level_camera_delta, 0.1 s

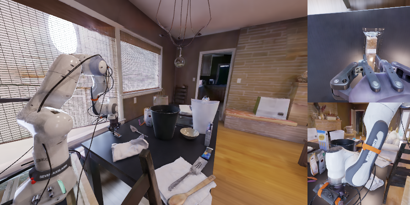R -368 524 939, 0 100 0, 60 0 80, 28. Camera 544, 0 23 97, 100 -1 0

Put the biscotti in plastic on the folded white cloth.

R500499498500500500472
